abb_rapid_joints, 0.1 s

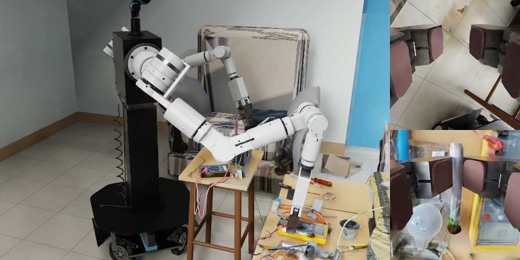R joints 139 -57 87 59 31 -116 25, 409 -730 55, -7 13 -99, 64 77 5, 15. L joints -136 -81 129 -78 -46 86 -37, 682 189 141, 20 -39 -90, -11 -92 38, 40. Torso joints 16. Base. Camera -375 -1901 956, 31 89 -34, 95 -33 0
T_ROB_R: MoveAbsJ [139.4,-57.2,87.3,58.9,30.9,-116.3,24.7], vmax, fine, tool0;
T_ROB_R: g_MoveTo 14.9;
T_ROB_L: MoveAbsJ [-135.8,-81.2,129.0,-78.0,-45.8,85.8,-36.9], vmax, fine, tool0;
T_ROB_L: g_MoveTo 40.3;
Set_torso [16.3];
Set_base [0.0,0.0,0.0];

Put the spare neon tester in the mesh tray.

T_ROB_R: MoveAbsJ [138.4,-57.4,87.5,59.0,30.6,-115.6,25.0], vmax, fine, tool0;
T_ROB_R: g_MoveTo 14.4;
T_ROB_L: g_MoveTo 40.1;
